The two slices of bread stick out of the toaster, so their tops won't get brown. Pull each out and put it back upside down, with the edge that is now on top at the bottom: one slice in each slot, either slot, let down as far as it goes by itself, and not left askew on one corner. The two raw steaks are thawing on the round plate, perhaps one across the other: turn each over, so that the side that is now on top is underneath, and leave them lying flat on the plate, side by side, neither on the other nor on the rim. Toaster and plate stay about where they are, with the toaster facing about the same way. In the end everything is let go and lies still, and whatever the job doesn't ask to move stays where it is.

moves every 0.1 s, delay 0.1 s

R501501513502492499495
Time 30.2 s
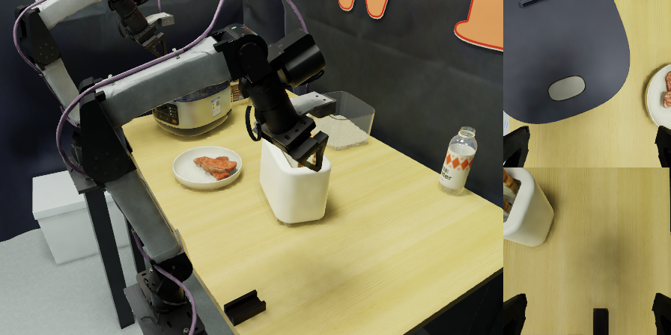C532 R524600418541588524553498415090 L431598571543587524553498415090

R501503526504485498495
R501504538506478498492
R501507544507474499492
R501506546508472498492
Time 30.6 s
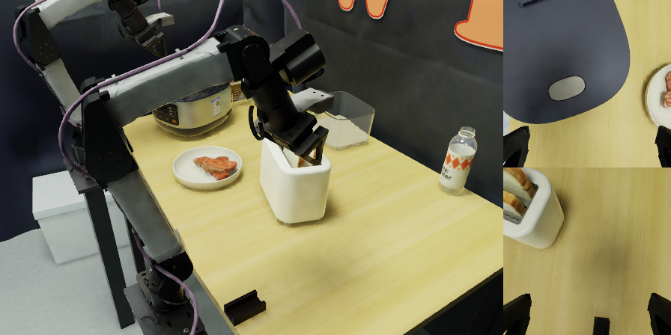C532 R525600425539586533565499424080 L431598571543587524553498415090

R500506546509471498492
R499504547509471498492
R499503548510471498492
R498503548510470498492
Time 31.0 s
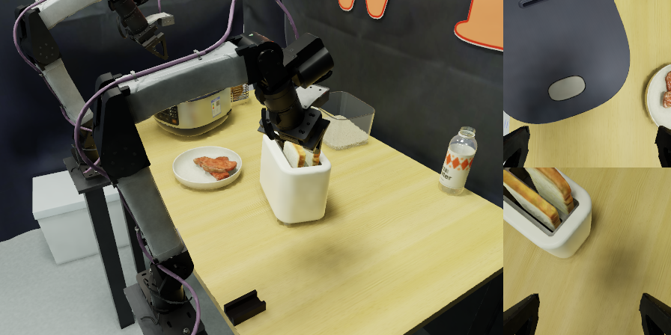C532 R526603438529584547583503444069 L431598571543587524553498415090

R497500548510470497492
R497498548511470496492
R497495548511470495492
R497494547512470496492
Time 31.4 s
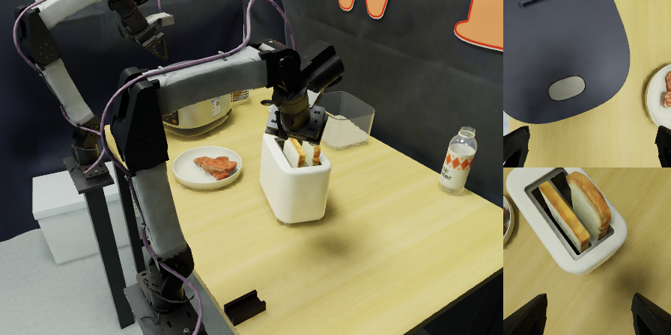C532 R527606451516580558595504468057 L431598571543587524553498415090

R497494547512470496492
R495496547512470497492
R493496546511470497492
R492495533509478498492
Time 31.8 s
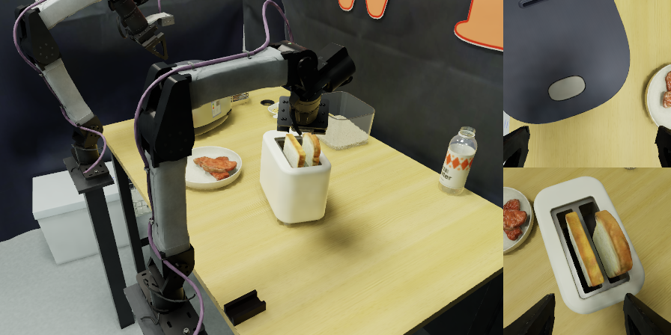C532 R529607464502575566600502494046 L431598571543587524553498415090

R491496528509480499492
R490497524508481500492
R492497524507482500492
R490503521506485502495
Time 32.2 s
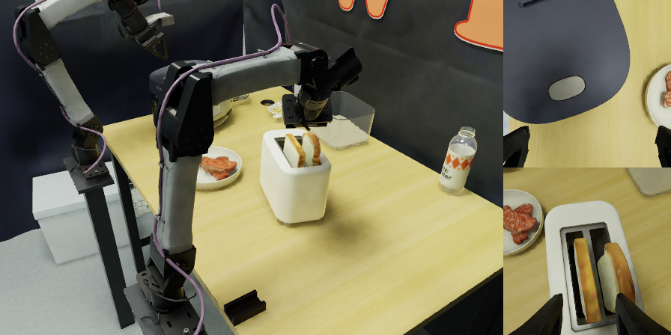C532 R530607472494571570599498511034 L431598571543587524553498415090

R489506515504488503500
R489505512504490503500
R490503509504492503500
R491503507503494503500
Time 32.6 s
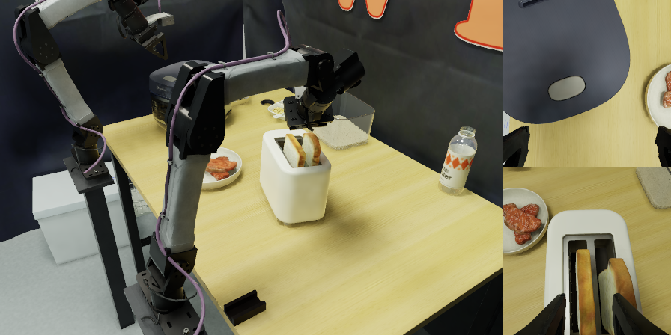C532 R529610475488570570598498519033 L431598571543587524553498415090

R492504506503495503500
R492507506503496503500
R491510505502496504500
R491510504502496504500
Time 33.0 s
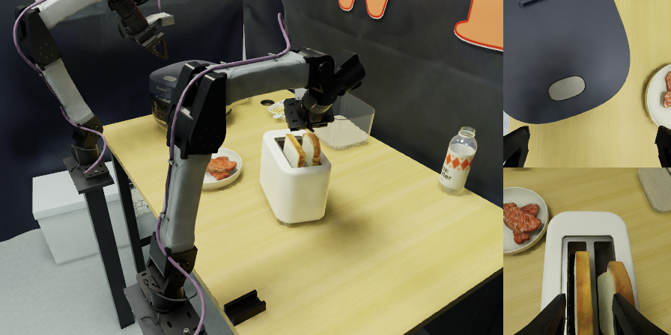C532 R529612475488570571598497520033 L431598571543587524553498415090

R491505504502497504500
R491503504502497504500
R491501504502497504500
R490501504502497504500
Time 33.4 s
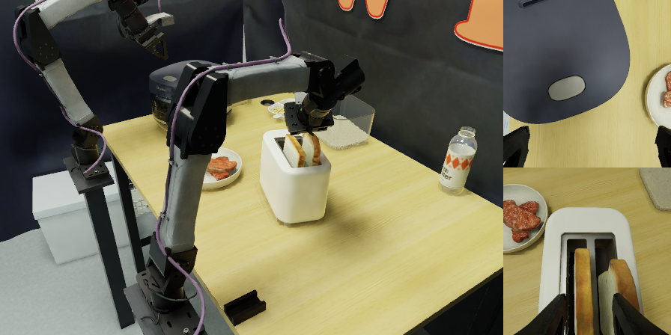C532 R529613476488570571598496520033 L431598571542587524553498415090

R490501504502497504500
R490501503502497505500
R490500503502497505500
R490500503502497505500
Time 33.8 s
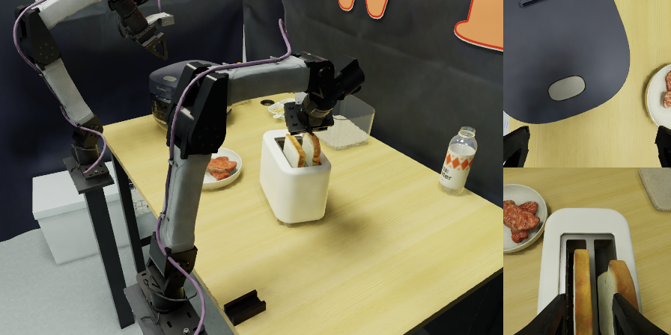C532 R529613476488569571598496520033 L431598571542587524553498415090

R490500503502497505500
R490501503502497505500
R490501503502497505500
R491501502501498504500
R492502501500498504500
R492502501500498504500
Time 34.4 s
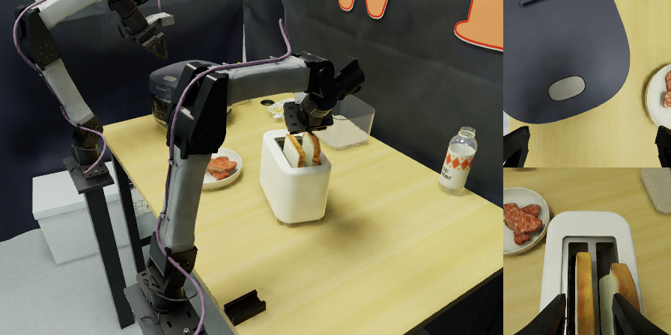C532 R528612476487569572598497521033 L431598571542587524553498415090

R493502501500498503500
R493502501500498503500
R493502501500498503500
R493502501500498504500
R493502501500498504500
R493502501500498503500
R494502501500499503500
R495502501500499503500
R495502501500499503500
R496502501
R496502501
R496502501
R495502501
R495502501
R496502501
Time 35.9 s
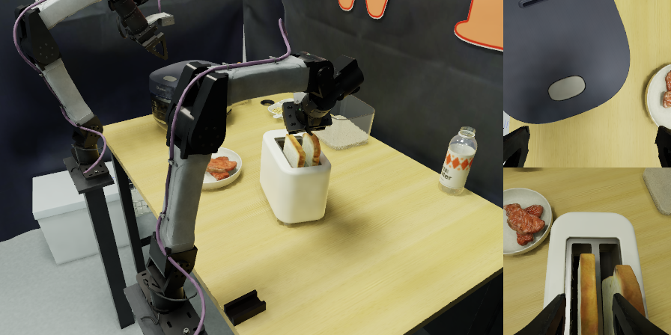C532 R528612476486568572598498522033 L431598571542587524553498415090

R497502500
R497502500
R497502500
R497502500
R497502500
R497502500
R497502500
R497502500
R498502500
R498502500
R499502500
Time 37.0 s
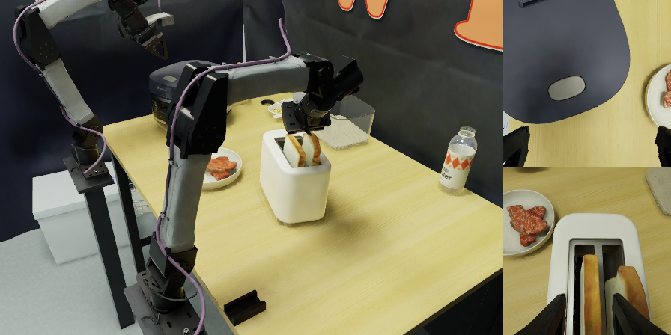C532 R527612476484568572597499523033 L431598571542587524553498415090

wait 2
R500506500
R500510501
R500515501
R502516502
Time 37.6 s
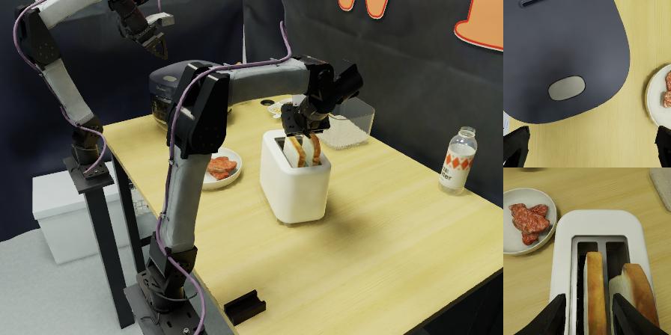C532 R526616476482569571597502523033 L431598571542587524553498415090

R503516503
R504515503502500498500
R504514503503500497500
R504513503503500497500
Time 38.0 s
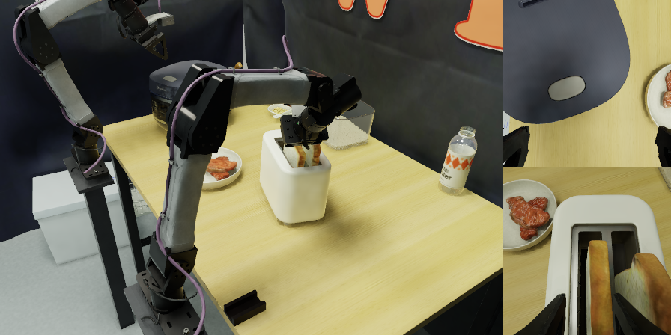C532 R526622476481569570597503523033 L431598571542587524553498415090

R504508503503500497500
R504505503502500497500
R505503503502500496500
R504505502502500497500
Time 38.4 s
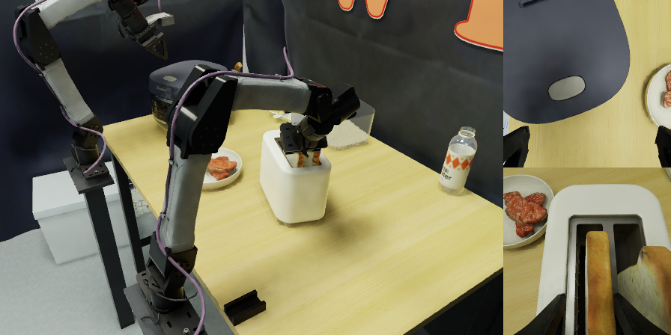C532 R526626476482568571597502523033 L431598571542587524553498415090

R503504502
R503504501
R503504502
R503505501
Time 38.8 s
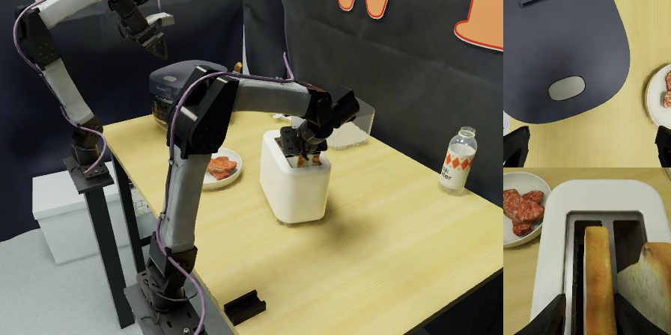C532 R526628476482568571597502523033 L431598571542587524553498415090

R503502502
R503499502
R503499502
R503499501
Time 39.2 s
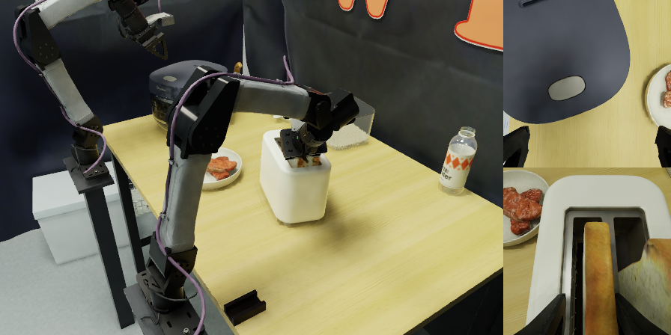C532 R526629476482568571597501523033 L431598571542587524553498415090

R502499501
R502499501
R502499501
R502499501
R502499501
R502499501
hold
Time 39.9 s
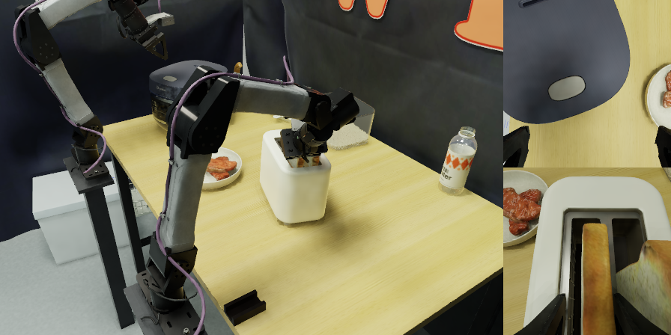C532 R527629477483568572597501523033 L431598571542587524553498415090

hold
hold
hold
R500500499500500500495 L514499494493498496476
R499500499500500500495 L528498488487497492476
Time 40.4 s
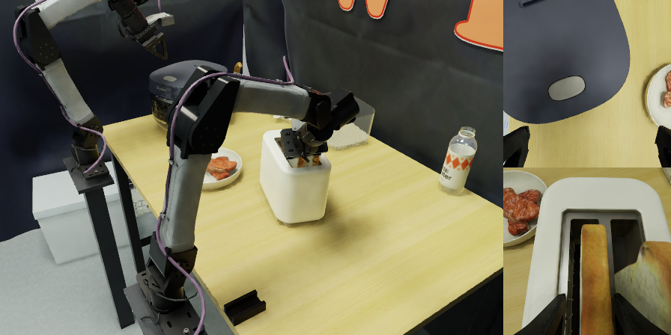C532 R527629477483568572597500523031 L431598571542587524553497416079

R499500499500500500492 L540497483481495489487
R499500499500500500492 L546495479478495487500
R499496500500500499492 L547493477476493487500
R499494500500500499492 L547491475475493487500
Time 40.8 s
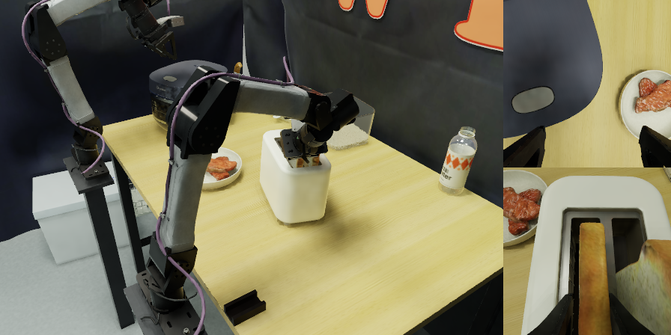C532 R527629477483568572597501523020 L442599566548587509556478420066

R500485499500500499492 L546490473474493488500
R499475499500500499492 L545490472473493489500
R500461500500500499494 L543490471473493491500
R500451500501500499495 L542490470474494492500
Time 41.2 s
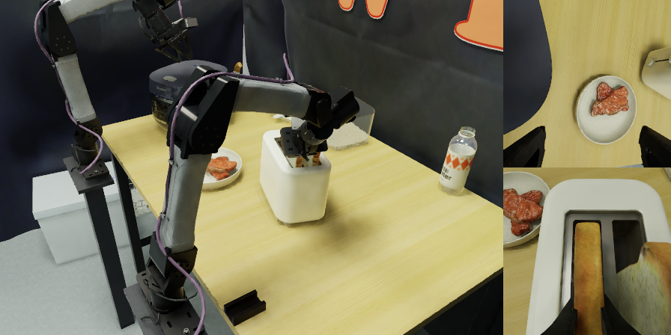C532 R527625477483568571597501523010 L454599558553584491559456432066

R498459499 L532490477480495494500
R494462497500500500500 L530490477480496495500
R493460497 L530490476479496496500
R494464497 L527491478482497496500
